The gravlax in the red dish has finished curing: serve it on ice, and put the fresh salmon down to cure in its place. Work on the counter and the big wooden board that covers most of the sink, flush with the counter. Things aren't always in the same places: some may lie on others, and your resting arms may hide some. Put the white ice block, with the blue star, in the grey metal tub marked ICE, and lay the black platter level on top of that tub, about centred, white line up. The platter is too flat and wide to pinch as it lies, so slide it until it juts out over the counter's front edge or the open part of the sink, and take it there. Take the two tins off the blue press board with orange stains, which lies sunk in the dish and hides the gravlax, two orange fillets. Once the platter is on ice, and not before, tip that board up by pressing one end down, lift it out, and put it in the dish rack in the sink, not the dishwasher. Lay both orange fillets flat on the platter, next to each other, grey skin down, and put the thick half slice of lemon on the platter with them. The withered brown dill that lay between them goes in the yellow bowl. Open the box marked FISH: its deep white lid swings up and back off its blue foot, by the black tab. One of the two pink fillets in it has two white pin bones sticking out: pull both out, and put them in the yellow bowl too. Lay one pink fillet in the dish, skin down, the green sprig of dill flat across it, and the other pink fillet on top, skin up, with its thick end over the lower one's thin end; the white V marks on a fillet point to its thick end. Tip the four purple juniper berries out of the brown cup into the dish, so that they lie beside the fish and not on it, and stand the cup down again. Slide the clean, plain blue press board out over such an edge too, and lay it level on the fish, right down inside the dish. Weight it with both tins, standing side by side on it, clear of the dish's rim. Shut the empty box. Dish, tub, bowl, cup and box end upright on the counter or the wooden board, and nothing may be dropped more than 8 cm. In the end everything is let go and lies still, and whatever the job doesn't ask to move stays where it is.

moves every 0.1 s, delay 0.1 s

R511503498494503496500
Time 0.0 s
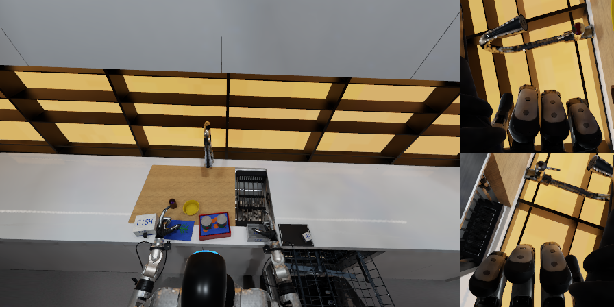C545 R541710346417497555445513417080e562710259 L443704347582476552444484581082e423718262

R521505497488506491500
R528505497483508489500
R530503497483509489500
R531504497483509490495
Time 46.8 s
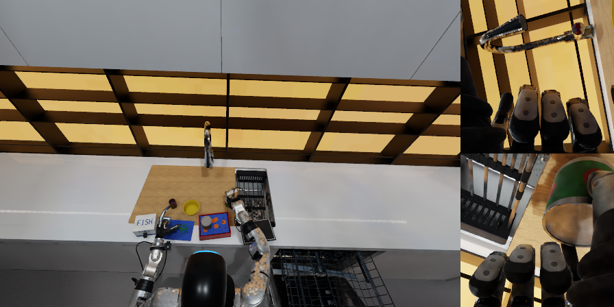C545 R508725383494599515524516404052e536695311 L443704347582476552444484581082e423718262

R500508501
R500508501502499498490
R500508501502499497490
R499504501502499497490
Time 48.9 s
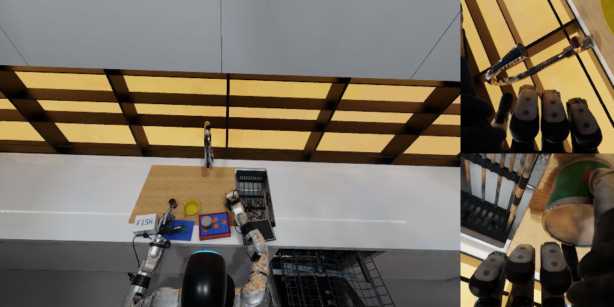C545 R508730383496598518525519405059e535697311 L449704347591502541462467586082e419713266

R500502499 L512504501502508523500
R501493497 L512504501502508523495
R502484495 L512504501502508522495
R500476494 L512505501502508522500
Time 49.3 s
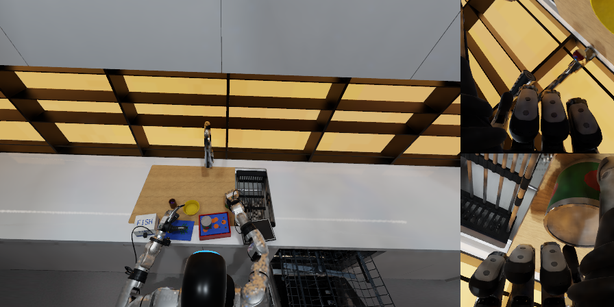C545 R509729383497598518525518405065e536697311 L453705347592526531483456588080e417709269

R498472495 L512505501502507522500
R498481497 L512504502502507523500
R499491498 L512504501502508523500
L512504501502508523500
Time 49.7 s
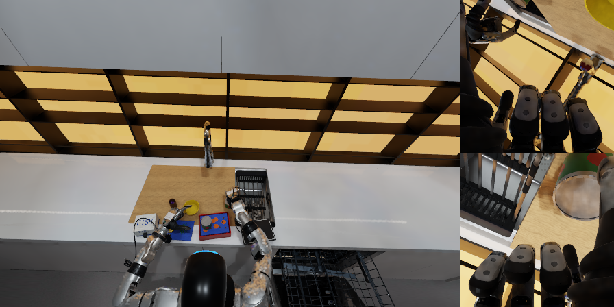C545 R509722382498598518526518405065e538695311 L459705348584549522505452588079e415705274

L511505501502507522500
L511504502502507522500
L511504502502507522500
L511504502502507523500
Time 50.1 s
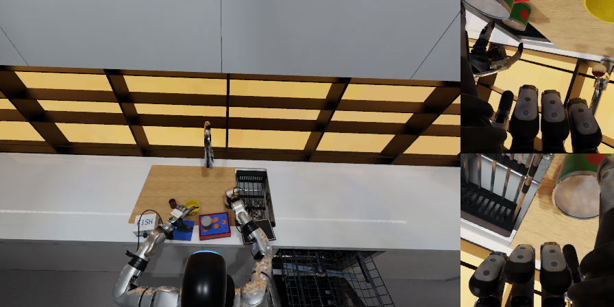C545 R509721382497598518526518405065e538695311 L464706348570569516527453584079e414701279

L510505502502507523500
L510505502502507523500
L509505503502507523500
L510505503502507522500
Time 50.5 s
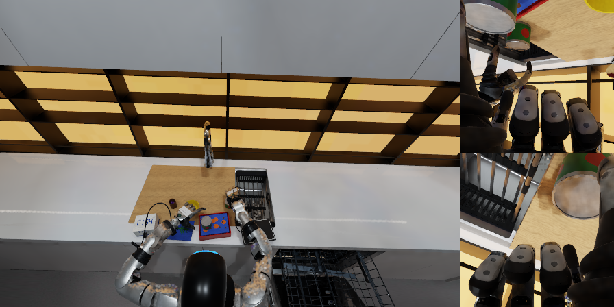C545 R509721382497598517525518405065e538695311 L469707348550586511548461579079e415697286

L510505503502507522500
L509505503502506522500
L508505503502506523500
L504508504501504516500
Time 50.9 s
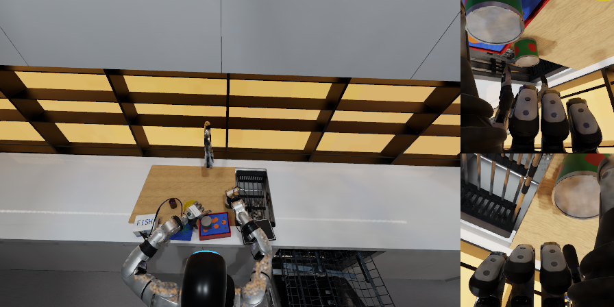C545 R509721382497598517525518405065e538695311 L474708347527596510566475571079e418695293

L501509504501501509500
L499508505501499504500
L500505505501499503500
L501505504501500503500
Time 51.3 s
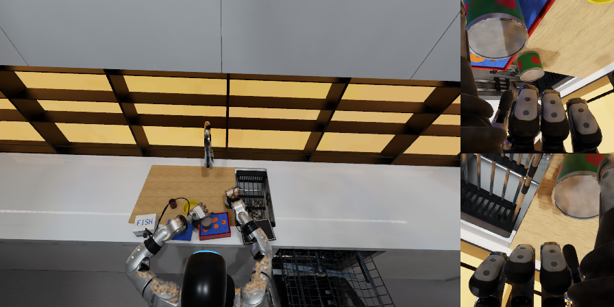C545 R509721382497598517525518405065e538695311 L476711347515598509571483568079e420695296

L501505505
L500501505
L499498505
L498497504
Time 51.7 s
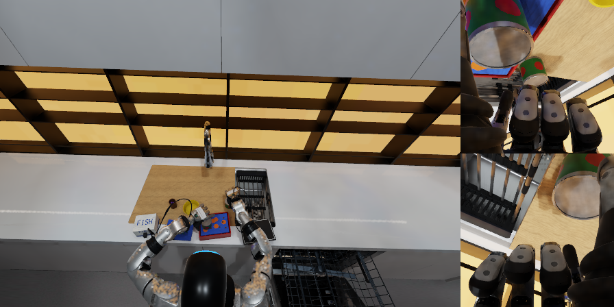C545 R509721382497598517525518405065e538695311 L477714347513599509572485567079e421696297

L499497504
L498496505
L499496505
L499496504
L499496504
L499496504
L499496504
L499496504
L499496504
L499496504
L499496504
L499496504
L500497502
L500497501
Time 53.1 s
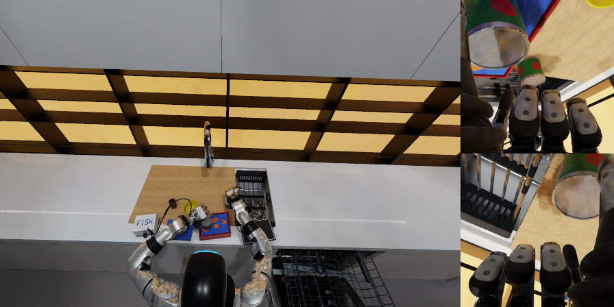C545 R509721382497598517525518405065e538695311 L476714348513599509572484568079e421696297

L500497501
L500498501
L500498501
L500498501
L500498501
hold
L500498501
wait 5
L501508500
L501515501
L501520501
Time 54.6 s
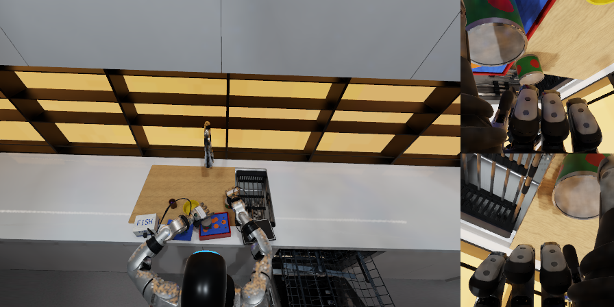C545 R509721382497598517525518405065e538695311 L476714349514599511571483568078e421696297

L501521501
L500514501
L500508500
L500504499500500501460
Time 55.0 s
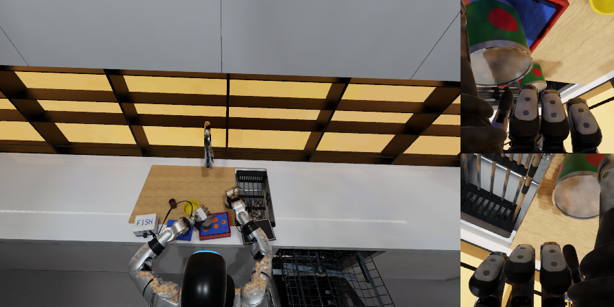C545 R509721382497598517525518405065e538695311 L477719349514598511571483568078e422698296

L500504498500500501460
L500504498499500501484
L500504498499501501489
L500504498499500501489
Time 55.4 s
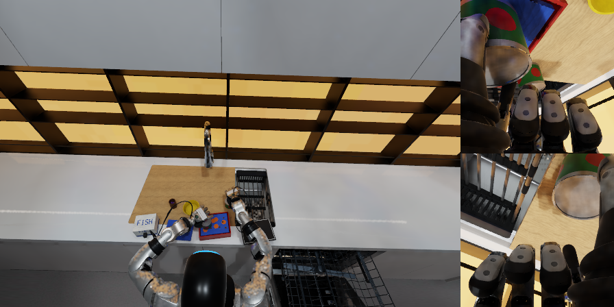C545 R509721382497598517525518405065e538695311 L477719350513598512571482568051e422698296

L500504498499500501489
L500489498
L500475499
L503479513499493499490
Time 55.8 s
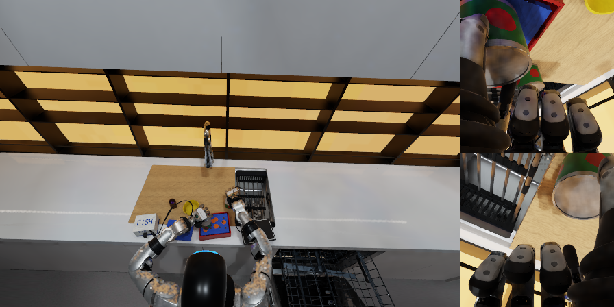C545 R509721382497598517525518405065e538695311 L476717350511599512571484568051e422698297

L504491528499486498490
L501502528498485499490
L496505532499483502490
L497504535500481502490
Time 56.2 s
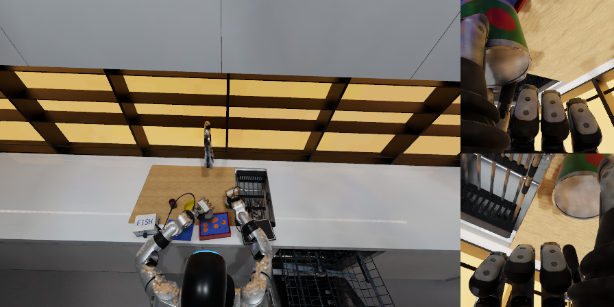C545 R509721382497598517525518405065e538695311 L478713357512599512562483577051e427697303

L499503531500484501490
L496503533500482501490
L497503536500481501490
L498502531501484502490
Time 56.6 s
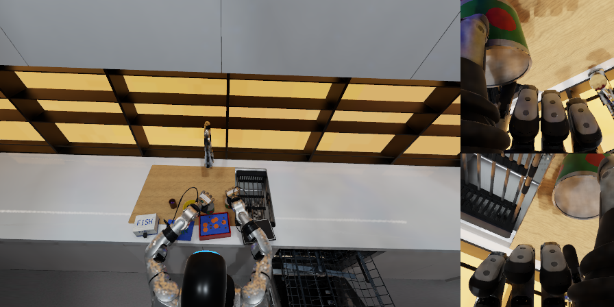C545 R509721382497598517525518405065e538695311 L479714369510599513546484588051e435697308

L495512525501487502490
L496519519501490502490
L499520517501492501490
L498515513501494502490
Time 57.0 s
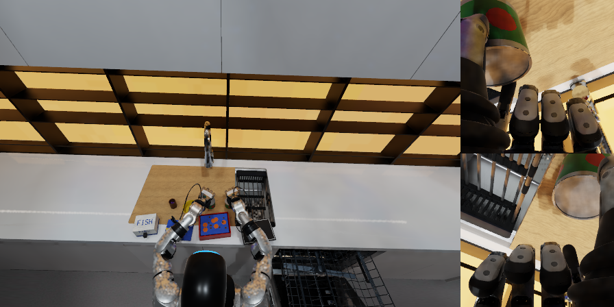C545 R509721382497598517525518405065e538695311 L479719377507599513532485594051e442697311

L498513508502496502490
L499511504502499502490
L500509503
L501508502
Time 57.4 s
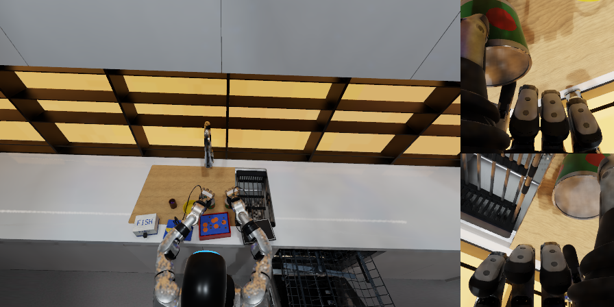C545 R509721382497598517525518405065e538695311 L479725379506599514527485595051e445699311

L502508501
L502508500
L502507500
L502506501
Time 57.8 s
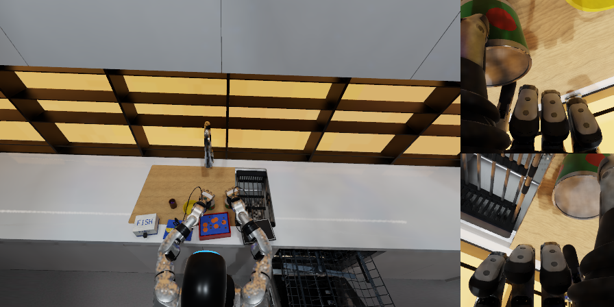C545 R509721382497598517525518405065e538695311 L478728379506599514527485595051e445700311

L502504501
L502502500
L503500500
L503499500
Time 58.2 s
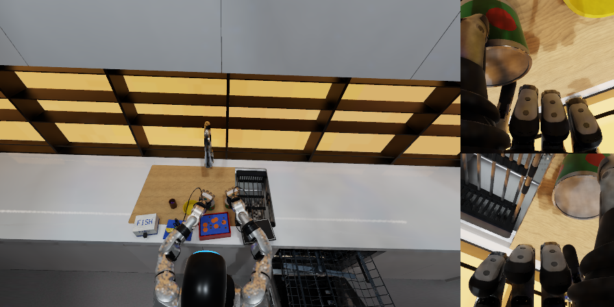C545 R509721382497598517525518405065e538695311 L478730380506599514527485595051e446701311

L502499500
L502498500
L502498500
L502498500
L502498500
L502498500
L502498500
L501498500
hold
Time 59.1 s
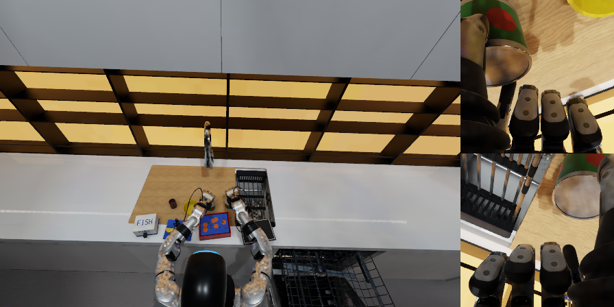C545 R509721382497598517525518405065e538695311 L479730379505599514528485595051e446701311

hold
hold
hold
R499499492503493501496 L500504501
R499497485507485501500 L501508501501499500490
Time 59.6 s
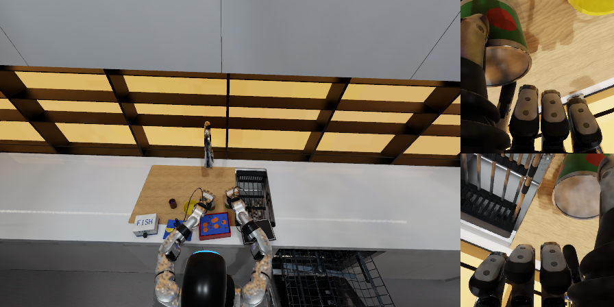C545 R509721381497598518526518405065e540695310 L479730379505599515529485595051e446701311

R496496479510479502495 L500508500
R491494477510477503500 L499506499
R491493477510477504494 L499503499499499500520
R492493477510478504500 L499503499499500500520
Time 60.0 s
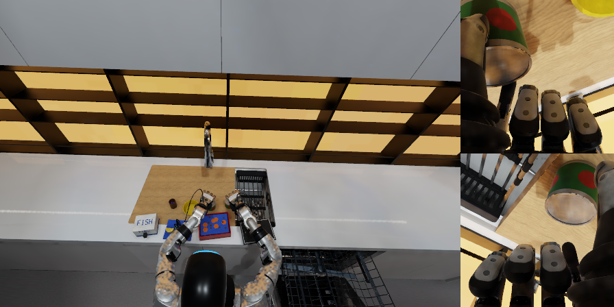C545 R510721375491596526545527415060e549697305 L479731380505599516528483595053e446702311

R494493476510478504494 L500503499499500500511
R494493476510478504500 L500504499
R495494476510478504494 L500492497
R495494477510478504500 L499480495
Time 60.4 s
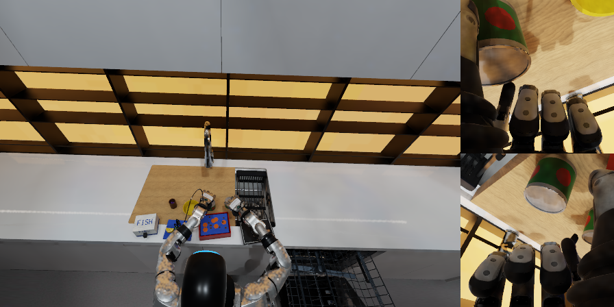C545 R509718366479591535566540436051e557697298 L479730380505599516528483595064e445701311

R497495477510478504494 L499471488499502499500
R497495477510479504500 L499468482500504498500
R499497478509480503494 L500477470503509497500
R500497479508482503500 L500487461504513496500
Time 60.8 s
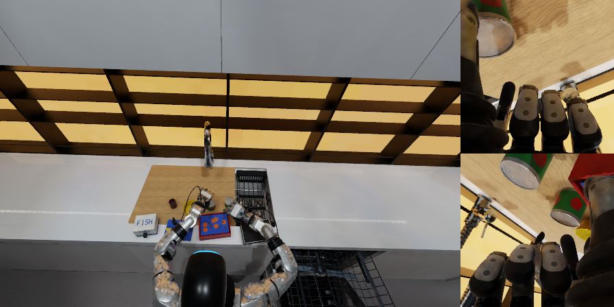C545 R508717359467586539577548458044e560695295 L477720376504598519530481593064e440699310

R501498485505487502500 L502494467503512496500
R501499485505487502500 L504492468504513496500
R502499485505487503500 L502495468504513496500
R502500486505488502500 L499496468504512496500
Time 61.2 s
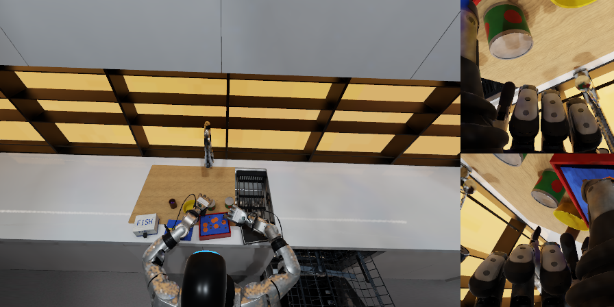C545 R507715353458582539582552478041e562694294 L476718365510597523542475587064e430701303

R502500485505487502491 L502503478503509496500
R502500486506487502491 L502510487501505497500
R502500487505488502500 L501514493
R502500492503493501500 L499510496
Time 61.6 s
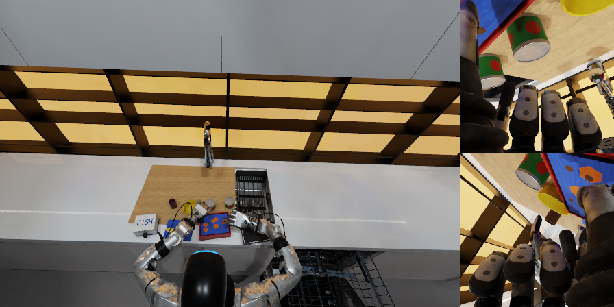C545 R507715348450578538583555496032e563693293 L476719358516596525550470582064e425703297

R500503496501496501500 L498507498
R498506499 L498505499
R497508500500499501500 L498505499
R497507500501499501500 L498505499
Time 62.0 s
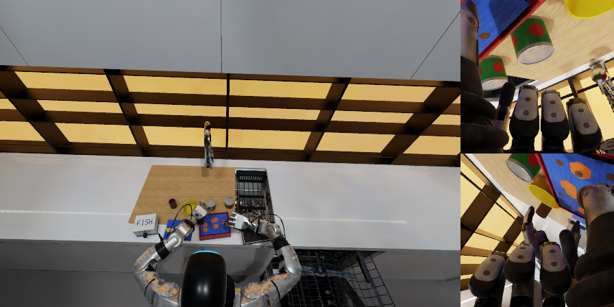C545 R506716346448577536583555503032e562693293 L476720357516595526550470581064e425704296

R498508500501499501500 L497505499
R498507500 L498505499
R500506500 L498504499
R501504500 L498504499
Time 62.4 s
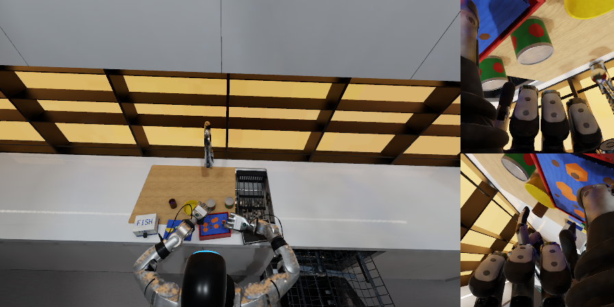C545 R505718346447576537583555506032e561694294 L476720357516595526550470581064e425704296

R501503500 L498504499
R501502500 L498504499
R502502500 L498504499
R502502500 L498503499
R502502500 L498502500
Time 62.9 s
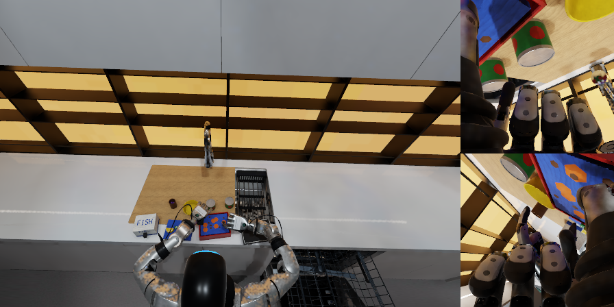C545 R505718346447576537583555506032e561694294 L476721357516596525550470582064e425704296

R502502500
R502502500
hold
hold
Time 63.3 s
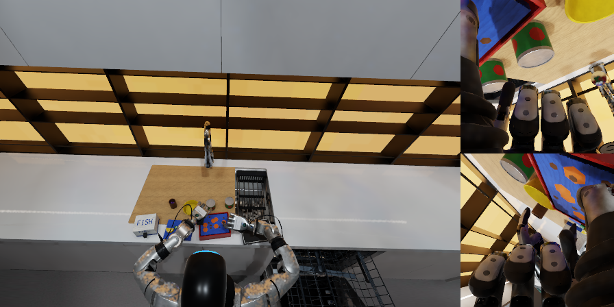C545 R505718346447577536583555505032e561695294 L476721357516596525550471582064e425704296

hold
hold
hold
hold
hold
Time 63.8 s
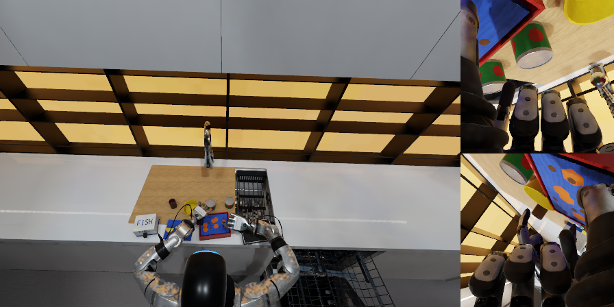C545 R505719346447577536583556504032e561695294 L475721357516596525549471582064e425704296

L500505500
L501510500
L501511500
L501510500
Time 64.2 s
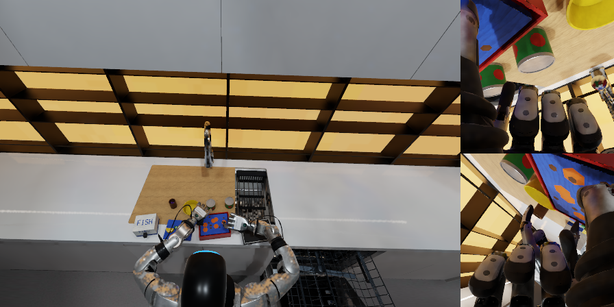C545 R505718346447576536583556504032e561695294 L475723357516596524549471582064e425705296

L500509500
L500510499
L501510499
L501509499
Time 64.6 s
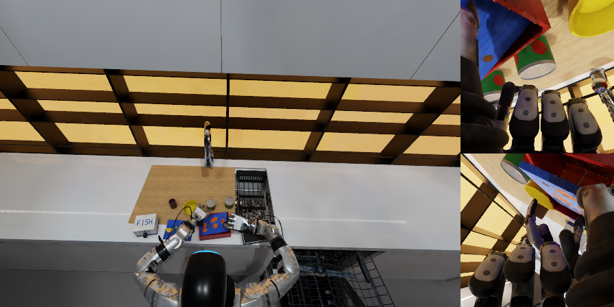C545 R505718346446576536583556504032e561695294 L475726357516595525549470582064e425706295

L501507499
L501505498
L501504498
L501504498
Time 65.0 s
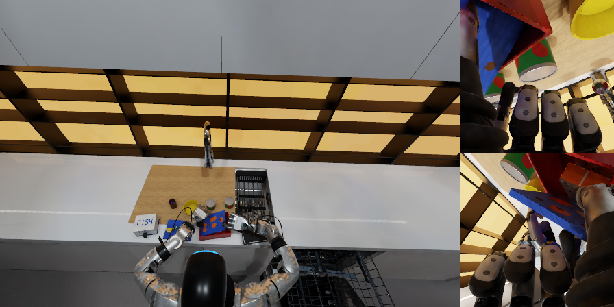C545 R505718346446576536583556504032e561695294 L475727357517595525549470582064e425706295

L501504498
L501504498
L501504498
L501504498
R494501501500499498500 L501504498
R490502502500500497500 L500504498
R489502503500500496500 L500504498
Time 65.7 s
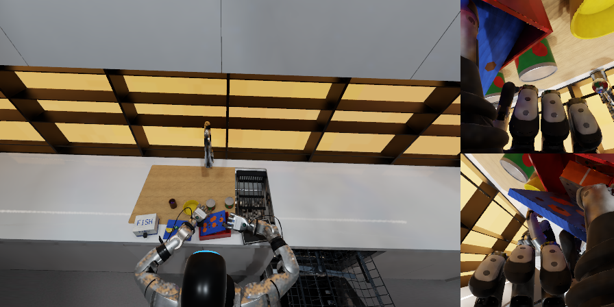C545 R504718347447576536583556505032e561695294 L475727357516595526549469582064e425707295

R492502502499500497500 L500503498
R493502502 L500503498
R493503502 L500503498
R493504503 L500503498
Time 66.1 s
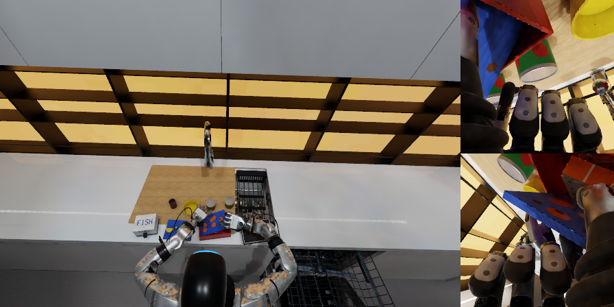C545 R501719348448578536584554504032e559696296 L475727357516595526549470582064e425707295

R493504503 L500503498
R495504503 L501502498
R498503502 L501502499
R500502501 L500502499
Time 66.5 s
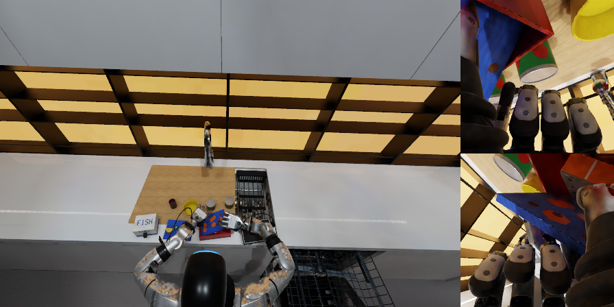C545 R499720348448577536584555504032e558696297 L475727357516595525549470582064e425707295

R500502500501500498470 L500502499
R500501500501500498470 L501502499
R501502501501500497494 L500503498
R502504500500500497494
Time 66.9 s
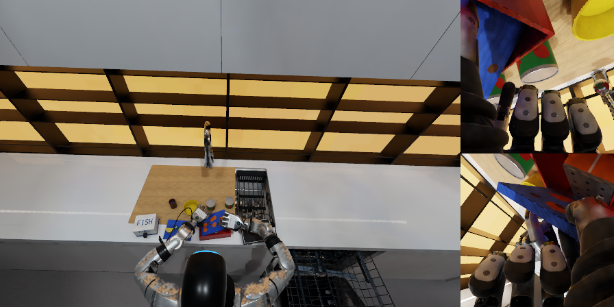C545 R498719348447577536583555505009e558696297 L475727357516595525549470582064e425707295

R502504501500500497494
R502504501
R502504500
R502504500
R502504500
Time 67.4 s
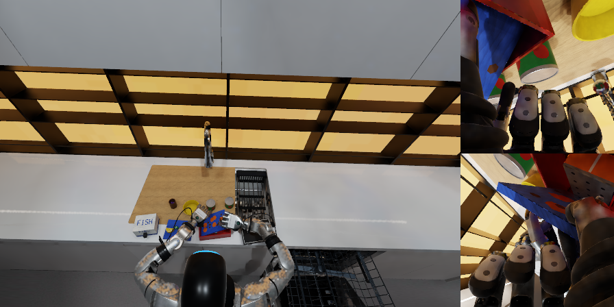C545 R498719348447577536583555505009e558696297 L475727357516595525549470582064e425707295

R502504500
R502504500
R502504500
R502504500
R502504500
R502504500
R502504501
R502504500
R502503500
R502503500
R502503500
R502503500
R502503500
R502503500
R502503500
R502503500
R502503500
R502503501
R502503500
R502503500
R501503500
R502503500 L500486501
R502503500 L500473501
R499492500499501504494 L494460500
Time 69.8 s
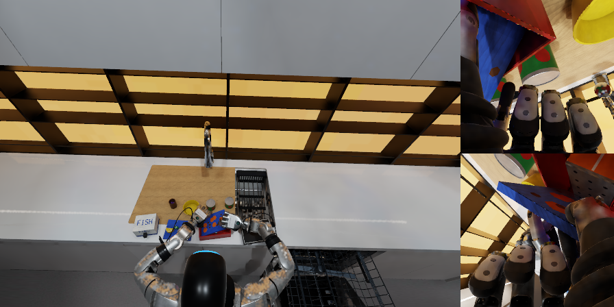C545 R498719348448577536584554506009e558696298 L475727356514596523550473582064e425706295

R495481499498501508494 L487453502504500497500
R493471499498500513494 L476456500504501498500
R490462498499499517494 L470458499503501497500
R489459498499499518495 L465459498503501497500
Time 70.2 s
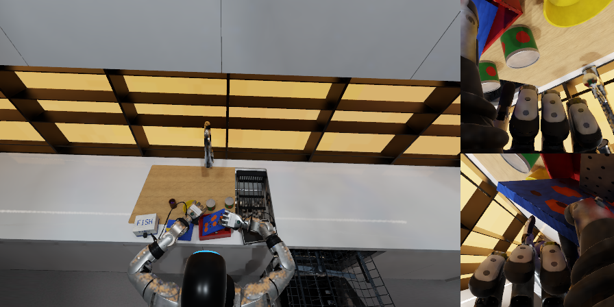C545 R498715349445575535581558502008e558696297 L468716356513597522550474583065e420699294

R489454498499499520496 L466460498503501496500
R491460499500499517496 L478471500503500496500
R493468499501499514496 L492481502504500496500
R494474499501499511496 L500488503504500497500
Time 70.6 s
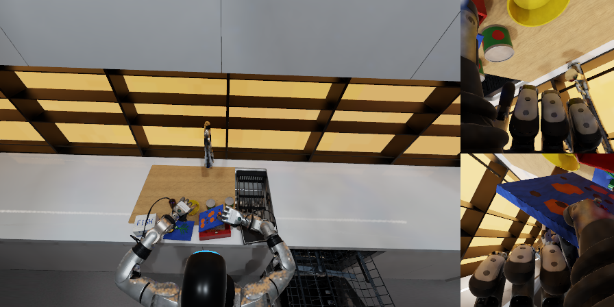C545 R496705348434567534571570500007e558695297 L458707354514596522551474582065e415692288

R494477499501498509496 L498490504503499498500
R495479499501499509496 L498490504503499498500
R495480499501499508496 L498490504503499498500
R495479499502499509496 L498489504504499498500
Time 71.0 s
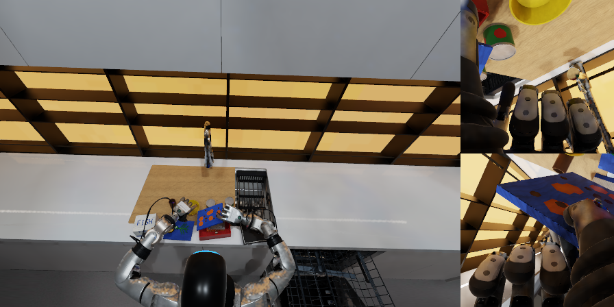C545 R495701348430564533567574500007e558695297 L458707354515596522551473582065e415692288

R496481499502499508496 L498489504504499498500
R496483499502499507496 L498489504504498498500
R497486499502499506496 L498490504503498498500
R497488499502499505496 L498490504503498498500
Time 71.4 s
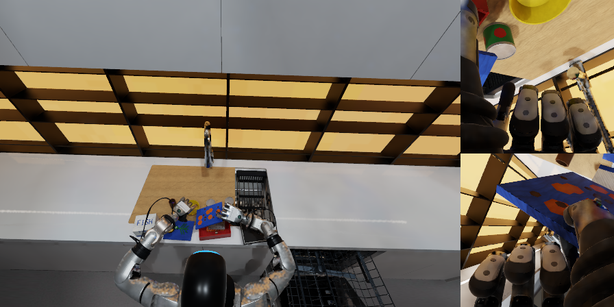C545 R495699348429562533565576500007e558695297 L458707354515596522551473582065e415692288

R497488499502499505496 L498490504503499499500
R497488499502499505496 L498490504503499499500
R498488499502499505496 L498490504503499498500
R498488499502499505496 L498491504503499498500
